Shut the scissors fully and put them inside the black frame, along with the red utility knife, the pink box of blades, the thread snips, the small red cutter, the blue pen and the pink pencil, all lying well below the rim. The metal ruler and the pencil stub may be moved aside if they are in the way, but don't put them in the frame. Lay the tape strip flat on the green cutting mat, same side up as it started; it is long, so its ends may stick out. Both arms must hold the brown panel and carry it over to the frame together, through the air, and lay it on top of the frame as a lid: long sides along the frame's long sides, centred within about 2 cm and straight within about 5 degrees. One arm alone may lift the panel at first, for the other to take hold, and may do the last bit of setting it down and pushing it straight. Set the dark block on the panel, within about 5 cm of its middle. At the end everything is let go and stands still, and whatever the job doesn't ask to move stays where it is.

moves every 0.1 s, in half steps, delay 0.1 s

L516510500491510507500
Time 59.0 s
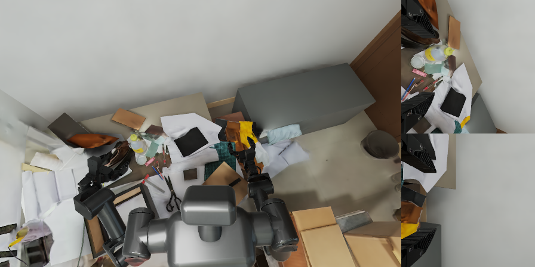C566 R557787373478525594597497524106e584749230 L393757331525559577595502467105e424747223

L530522500480518515500
L540526499475524519500
L542526500475524519500
L540526499475524519500
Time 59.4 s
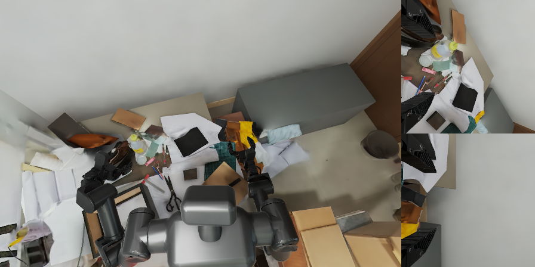C566 R557787373478525594597497524106e584749230 L399761331527573563589507454105e415742223

L542526500475524519500
L540526499473524519500
L540524499476526517500
L538524499476526517500
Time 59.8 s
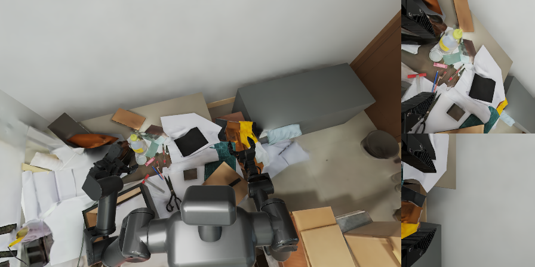C566 R557787373478525594597497524106e584749230 L407766331526586545579509439105e402734228

L537528497475524519500
L537530497477526519500
L537532493479528517500
L536532489481528518500
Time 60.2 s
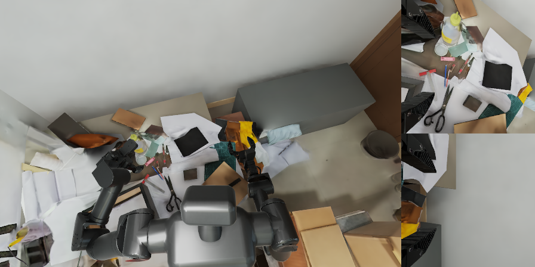C566 R557787373478525594597497524106e584749230 L414772331521594526565507424105e393725238

L536534487482530516500e471458547
L534536484484532516500e476464541
L530536484488532516500
L533540480488534513494
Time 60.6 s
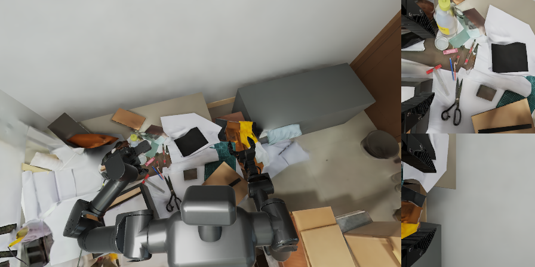C566 R557787373478525594597497524106e584749230 L421778328513598513547505412105e389719245

L532540476488536511494
L528540475490536511492
L528540473493536509494
L526542471495536507494e494488503
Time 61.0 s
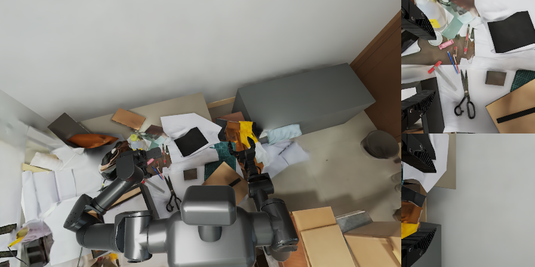C566 R557787373478525594597497524106e584749230 L428786323509600503522501402098e388718248

L524542471497536508500e494488501
L522540469497538506495
L524538469497538504500
L518540468497536504494
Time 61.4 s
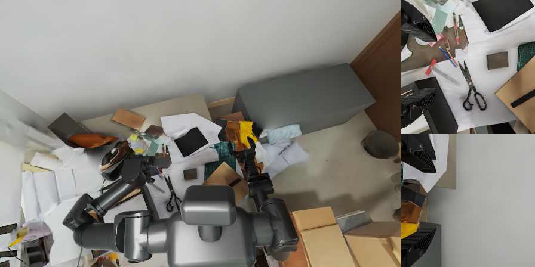C566 R557787373478525594597497524106e584749230 L433794318505600500495501400092e387716247

L519542466499538504495
L517540466500538502494
L517540464498536502500
L514540468500536502494
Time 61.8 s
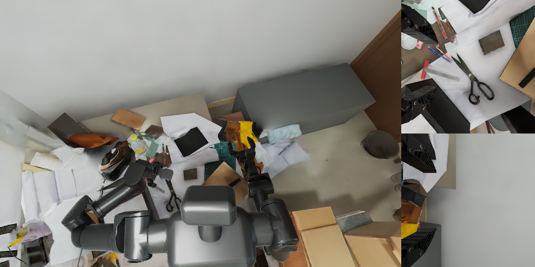C566 R557787373478525594597497524106e584749230 L437801312503600500468501405086e386715246

L519540466500538502500
L517540466500538502494
L519540466500536502495
L516540468500536502494
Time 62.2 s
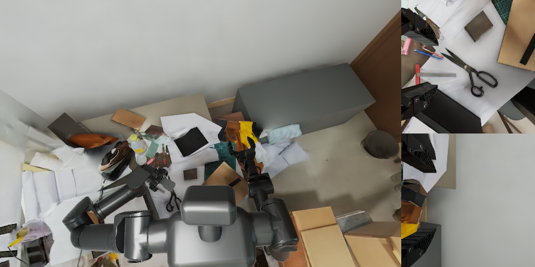C566 R557787373478525594597497524106e584749230 L441809306502600500444501417080e386715246

L521540466500538500500
L520540468500536500494
L520540468500536500500
L523542467500538500494
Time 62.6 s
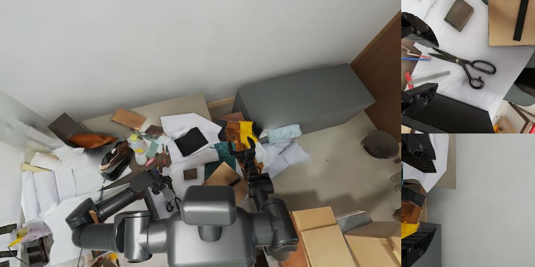C566 R557787373478525594597497524106e584749230 L445817300501600500424501435074e388717246

L523542465500538502495
L523542465500536502493
L523540467500534500495
L515528478500522500500
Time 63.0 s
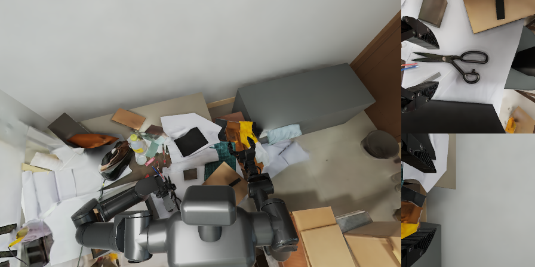C566 R557787373478525594597497524106e584749230 L449825293500600500409500458067e390721246

L510526487500512500500e513518496
L507528495500508500500
L505528491500506500500
L503524494500506500500
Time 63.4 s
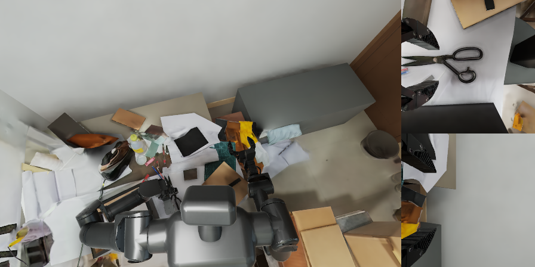C566 R557787373478525594597497524106e584749230 L451830292500600501407500464066e392724246

L505520491
L505516495500504500500
L505512497
L503512496
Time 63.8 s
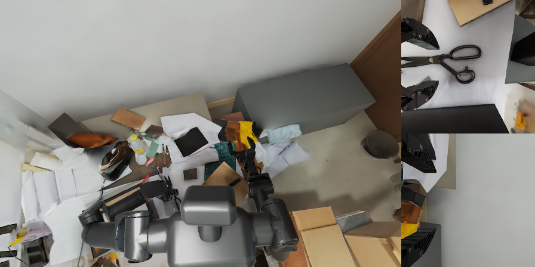C566 R557787373478525594597497524106e584749230 L451833290500600500406500467066e393725246

L502510498500502500500
L503510496500504500500
L505510497
L502506498
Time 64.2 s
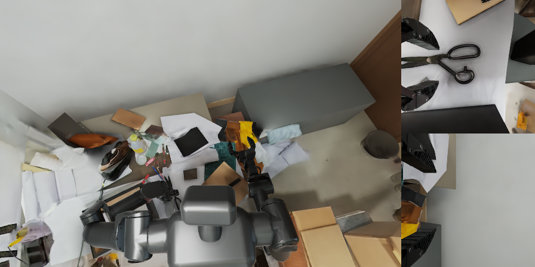C566 R557787373478525594597497524106e584749230 L452835290500600501405500468066e394726247

hold
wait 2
L502506500
L502510500
L502510500
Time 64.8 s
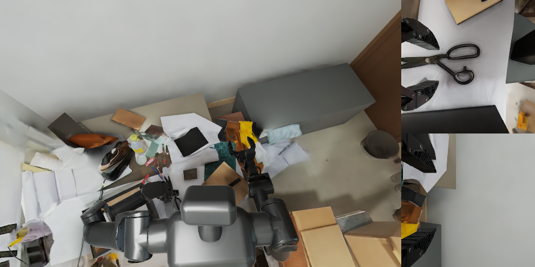C566 R557787373478525594597497524106e584749230 L452836290500600500405500468066e394727247

L502510500
L502510500
L502510500
L502510500500502500500
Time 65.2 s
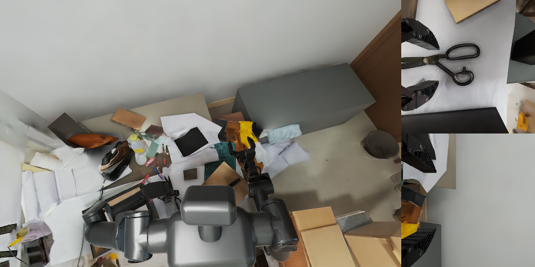C566 R557787373478525594597497524106e584749230 L452838290500600500405500468066e395728247

L502510500
L502510500
L502510500
L502510500
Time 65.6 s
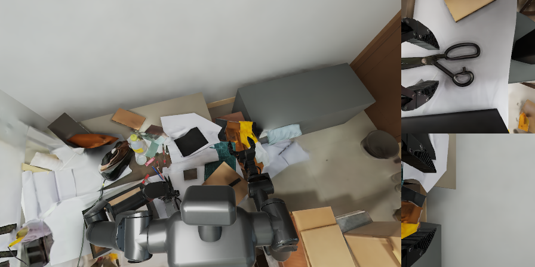C566 R557787373478525594597497524106e584749230 L452840290500600500405500469066e396729247

L502510500
L502510500
L502510500
L502510500
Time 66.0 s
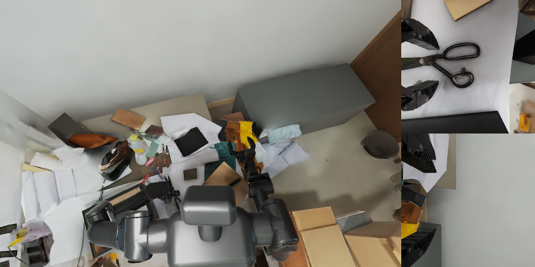C566 R557787373478525594597497524106e584749230 L453842290500600500405500469066e397730248

L502510500
L502510500
L502510500
L502510500
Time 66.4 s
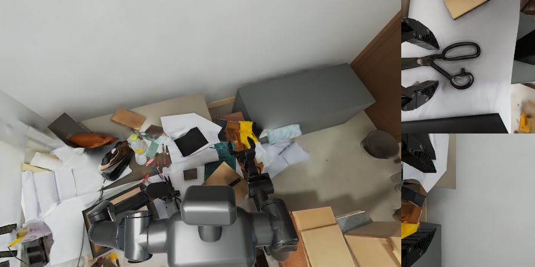C566 R557787373478525594597497524106e584749230 L453844290500600500405500469066e398731248

L502510500500502500500
L502510500
L502510500
L502510500
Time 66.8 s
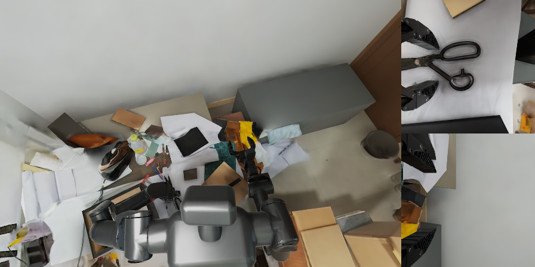C566 R557787373478525594597497524106e584749230 L453846290500600501405500470066e399732248

L502510500
L502510500
L500510500
L500508500
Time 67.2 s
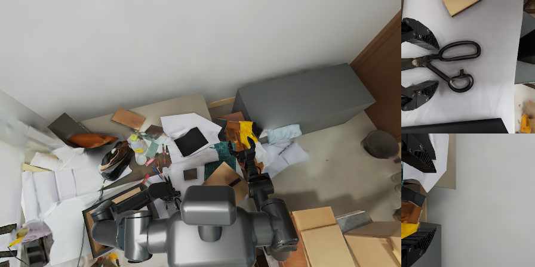C566 R557787373478525594597497524106e584749230 L453848290500600500405500470066e400733249

L500508500
L500508500
L500500500
L500500500
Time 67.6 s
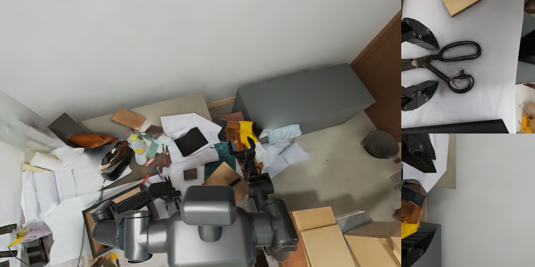C566 R557787373478525594597497524106e584749230 L454848291500600501405500470066e400733249

hold
hold
L500496500500500500485
L500492500500500500485
L500490500500500500471
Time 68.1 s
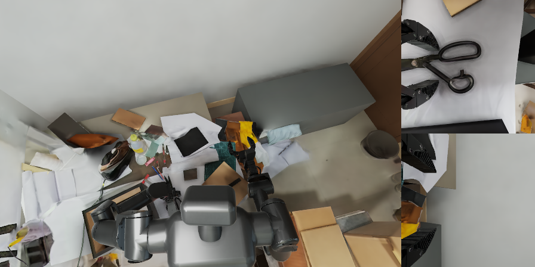C566 R557787373478525594597497524106e584749230 L454848290500600500404500470055e400733249

L498490502500500500478
L498494500500500500470
L498498500500500500479
L498500500500500500486
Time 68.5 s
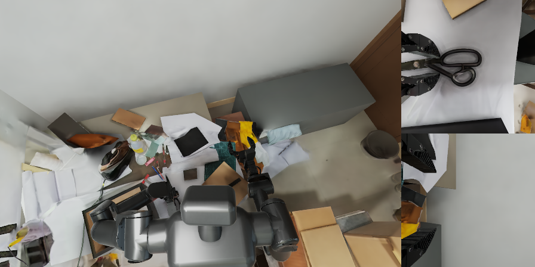C566 R557787373478525594597497524106e584749230 L454846291500600500405500470033e399732249

L498500500500500500486
L498500500500500500486
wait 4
L496468499
L492436497500496500490
L490404499502492500490
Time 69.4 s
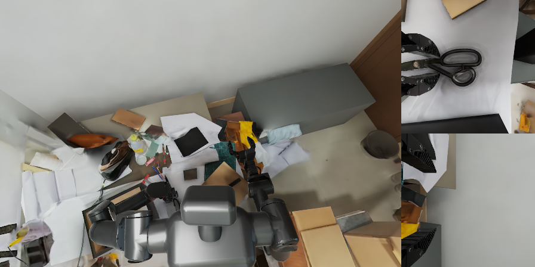C566 R557787373478525594597497524106e584749230 L452841290500600500405500469033e396728247

L489390494502492500490
L487386492502492498490
L485386492502492498490
L483386492500490500490
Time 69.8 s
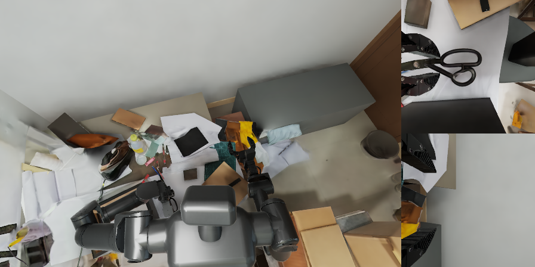C566 R557787373478525594597497524106e584749230 L449819288500600500407500463033e387716244

L485384492500490500490
L468406484502482500490
L451428473502472500490
L440462464500466500490
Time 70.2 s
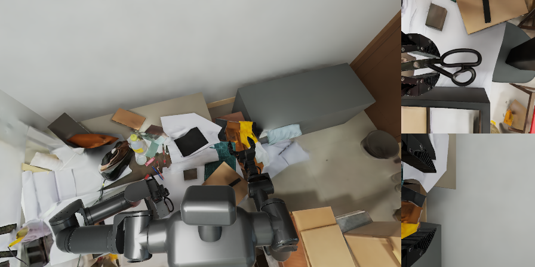C566 R557787373478525594597497524106e584749230 L442800284500600500414500450033e380697242

L439484461500464500490
L437498457498464502490
L437500455498464502490
L439500457498464500490
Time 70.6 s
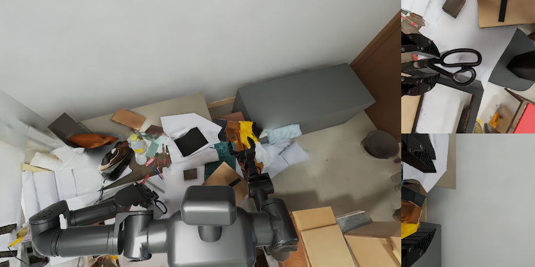C566 R557787373478525594597497524106e584749230 L430798278500600501430501429033e377677241

L437500457498464502490
L437500459498464502490e509436509
L439500461500464500490e511440508
L437500461500464502490
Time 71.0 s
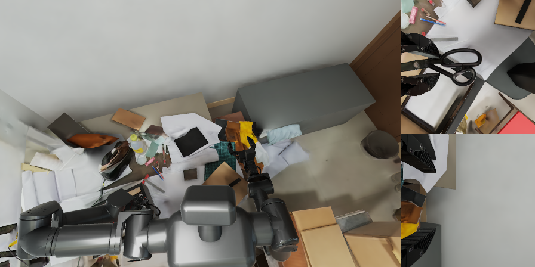C566 R557787373478525594597497524106e584749230 L417798271501600501451502413033e378664241

L435500461498462502490
L434500465498462502490
L432500465500464502490
L432508463500464502490
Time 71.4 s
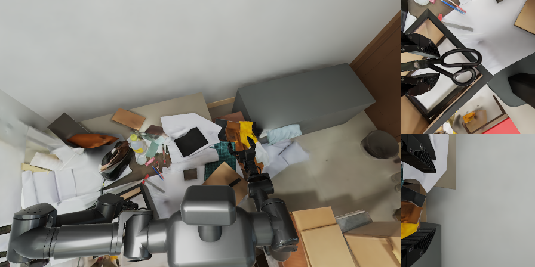C566 R557787373478525594597497524106e584749230 L405798263500600501476501403033e380657240

L432516463500462502490
L453542475500472502490
L472564486500482502490
L491572491500486498490
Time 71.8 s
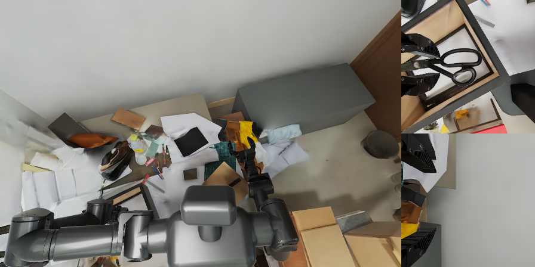C566 R557787373478525594597497524106e584749230 L396805259499600501496501400033e379660238

L493572491498490500490
L495574495498492500490
L501576496498494500490
L498548498
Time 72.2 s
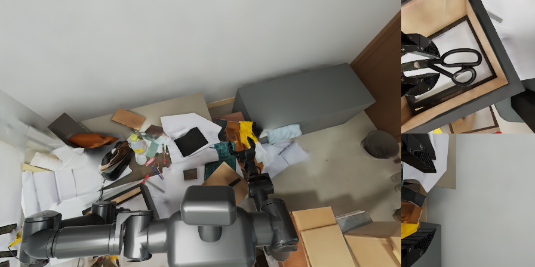C566 R557787373478525594597497524106e584749230 L395820258500600500502500400033e377674238

L500548498500496500490
L498564500500494500490
L500572498
L499548496500496500490
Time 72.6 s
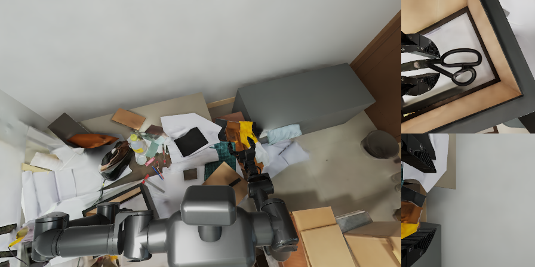C566 R557787373478525594597497524106e584749230 L395831258500600500505500400033e377685237

L499540496
L500538498500496500490
L503536496
L500530498
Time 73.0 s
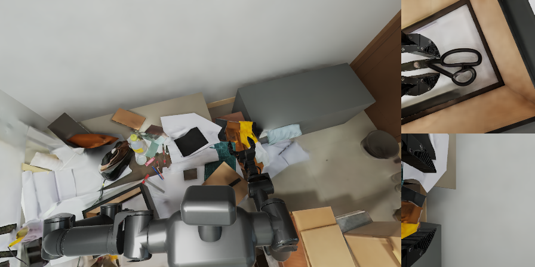C566 R557787373478525594597497524106e584749230 L395839258500600501508501400033e378693237

L500526498500498500490
L501520496
L501516496
L500514498
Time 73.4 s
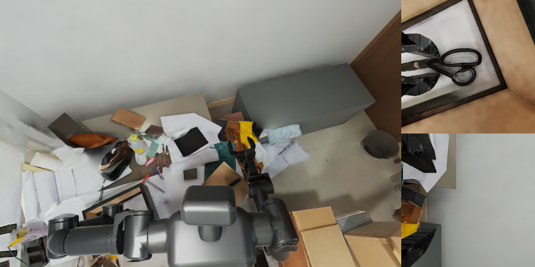C566 R557787373478525594597497524106e584749230 L394843258500600501508501400033e379697237

L502512498
L502512498498498500490
L502512498
L502510498
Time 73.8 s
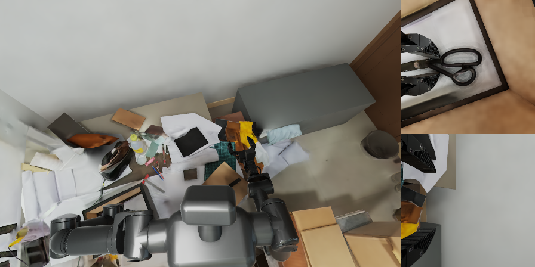C566 R557787373478525594597497524106e584749230 L394845257500600500509500400033e380699237

L502506500500500500515
L502502500500500500515
L502502500500500500513
L502502500500500500506
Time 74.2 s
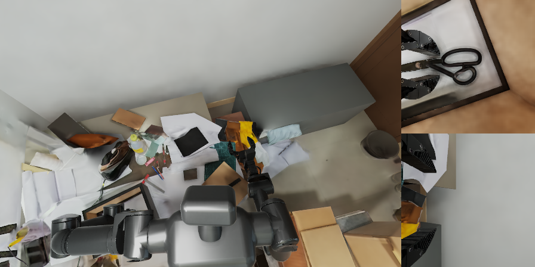C566 R557787373478525594597497524106e584749230 L394845257500600500509500400046e380700237

hold
hold
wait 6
L504460513505486493500
L510418528508474483500
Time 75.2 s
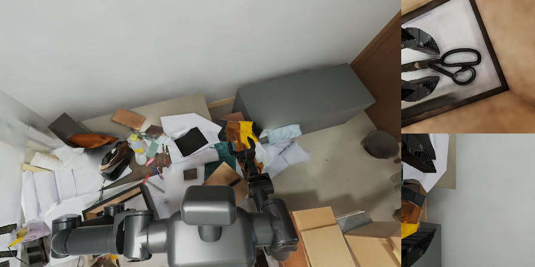C566 R557787373478525594597497524106e584749230 L396843258502600501514501401047e379696237

L509396540513472482500
L513398538513472480500
L517402537511470479500
L512404542513470482500
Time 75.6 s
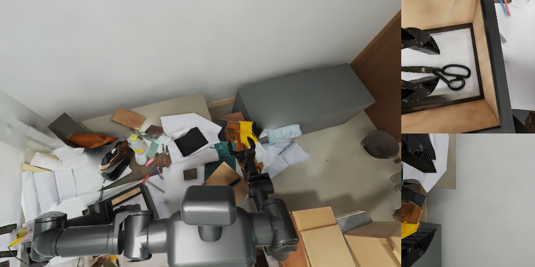C566 R557787373478525594597497524106e584749230 L398823265515598511535505407047e377679238

L520414549512470484500
L521424553510468485500
L526442562510470487500
L524456562510474489500
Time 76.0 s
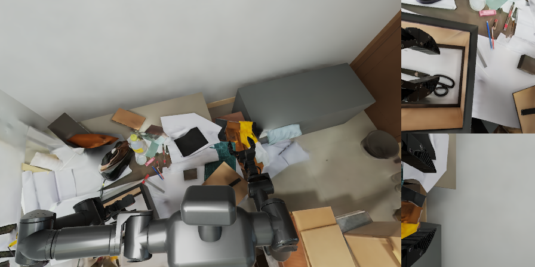C566 R557787373478525594597497524106e584749230 L402808275521595522557506418047e378667237

L523466556507480491500
L522476562507480493494
L527482570507476495494
L532484577507476495495e497516510
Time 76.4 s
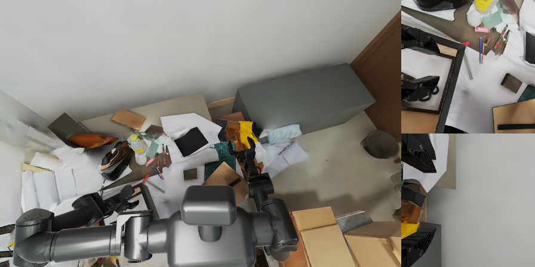C566 R557787373478525594597497524106e584749230 L405804287521593530570507429043e378666237

L534488577507478495495
L531496573506480497500
L532498573505480497500
L523494554505486497500
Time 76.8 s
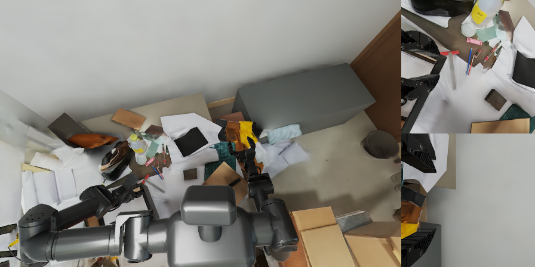C566 R557787373478525594597497524106e584749230 L411803301518592535581507442039e377672239

L525494556506486497500
L524502562505480497500
L532500577505478497500
L517498555504486499500
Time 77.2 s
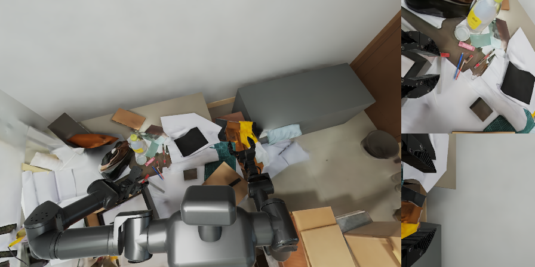C566 R557787373478525594597497524106e584749230 L416804312515591540588506453039e377681241

L519502555505486497494
L518514561500478498494
L529516572503476496500
L519508553502484498500
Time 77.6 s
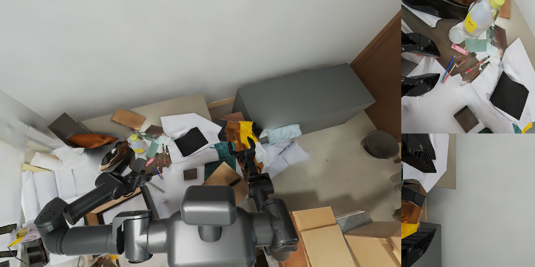C566 R557787373478525594597497524106e584749230 L420806323511590542594505465034e378692244

L514518546500484498500
L517528557498480498500
L524534564496478497500
L514520546498484498500
